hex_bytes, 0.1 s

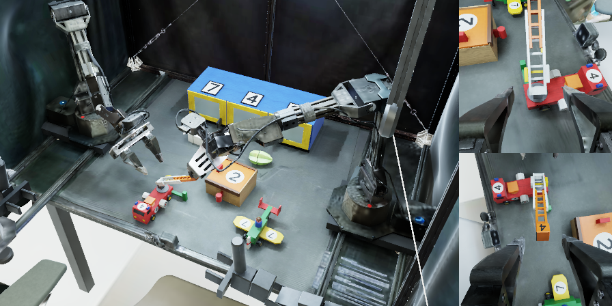R -82 867 876, -47 81 35, 60 0 80, 42. L -225 966 989, 66 55 -52, -62 -1 -79, 57. Camera 1076, 0 68 73, 100 0 0

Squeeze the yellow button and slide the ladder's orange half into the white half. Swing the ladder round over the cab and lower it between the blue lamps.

8008008008008008005F68048038247F77FF810248
